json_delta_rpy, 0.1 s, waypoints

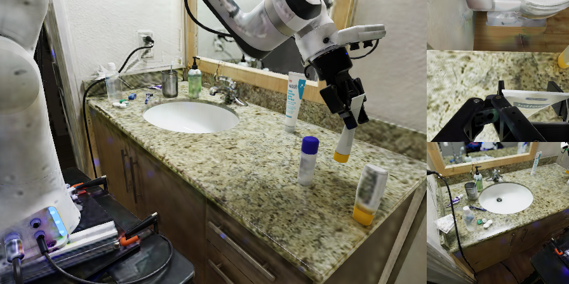R 543 -423 152, -7 -59 -80, -99 12 0, 52. Camera -98 -579 373, 66 61 -43, 68 -73 2

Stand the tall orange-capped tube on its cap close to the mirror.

{"arm": {"position": {"x": 63.3, "y": -9.4, "z": -10.0}, "rotation": {"roll": -1.4, "pitch": 0.8, "yaw": 0.1}, "grip": 0.13}}
